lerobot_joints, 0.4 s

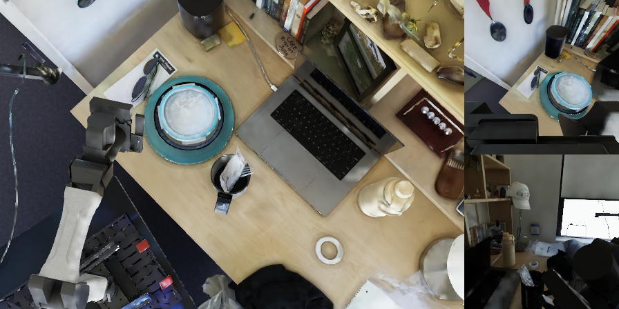R joints 42 91 84 -38 0 0, 314 276 216, 54 47 -70, 66 -75 0, 73. Camera 366 -99 1454, 10 13 -99, 80 -60 0
{"j1.pos": 41.6, "j2.pos": 90.8, "j3.pos": 84.2, "j4.pos": -37.6, "j5.pos": 0.5, "j6.pos": 0.1, "grip.pos": 99}

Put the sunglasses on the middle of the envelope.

{"j1.pos": 41.2, "j2.pos": 90.6, "j3.pos": 84.0, "j4.pos": -37.3, "j5.pos": 0.1, "j6.pos": -0.5, "grip.pos": 100}
